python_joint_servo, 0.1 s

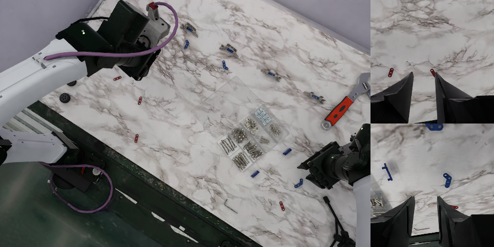R joints -2 105 73 -52 0 22, 323 -304 64, 12 -1 -99, -40 -92 -4, 30. L joints -12 86 65 -42 0 0, 324 241 123, 45 -9 -89, -20 -98 0, 29. Camera 149 -12 770, 15 10 -98, 52 -85 -1
right.servo_j([-0.034, 1.826, 1.279, -0.908, -0.003, 0.376])
right.gripper.move(0.030)
left.servo_j([-0.206, 1.508, 1.139, -0.739, 0.003, 0.001])
left.gripper.move(0.029)

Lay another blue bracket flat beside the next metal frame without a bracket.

right.servo_j([-0.082, 1.805, 1.254, -0.976, -0.022, 0.343])
left.gripper.move(0.030)
